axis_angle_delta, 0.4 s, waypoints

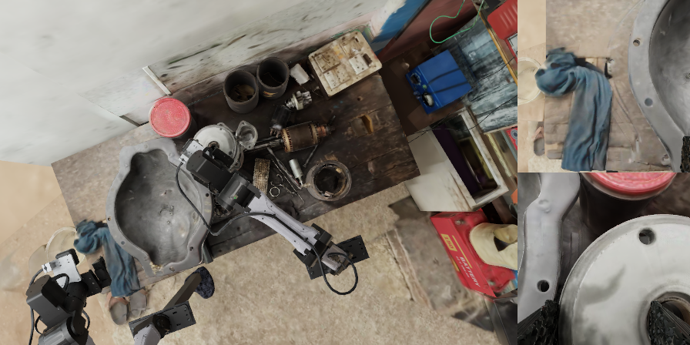R 436 -37 262, 52 23 -83, 52 -85 9, 52. L 271 350 322, 48 0 -88, -1 -100 -1, 94. Camera 292 -147 1404, 5 -1 -100, -35 -94 0

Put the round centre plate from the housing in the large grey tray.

right position: -1.6 -0.5 5.9; rotation: 0.36 -0.76 0.54 5.3; gripper: 1.1
